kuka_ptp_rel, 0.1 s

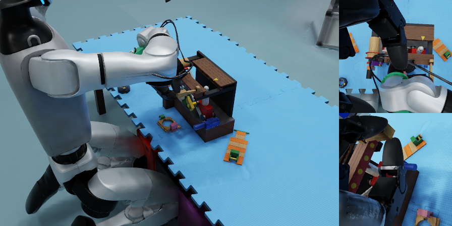R joints -79 -28 82 11 -28 -29 72, 282 -110 178, 22 -95 -23, -2 23 -97, 11, tips 8 78 123, 4 98 117, -42 46 51. L joints -122 37 -86 38 -49 44 -63, 287 -7 398, -62 -40 -67, -76 50 41, 51, tips -8 -57 130, -9 -116 125, -46 -48 60. Camera -94 -681 655, 41 67 -62, 85 -53 0

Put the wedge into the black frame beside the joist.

R: PTP_REL {A1 -0.03, A2 0.06, A3 0.02, A4 0.28, A5 0.00, A6 -0.21, A7 -0.13}
R: GRIP(0.0)
L: GRIP(57.3)
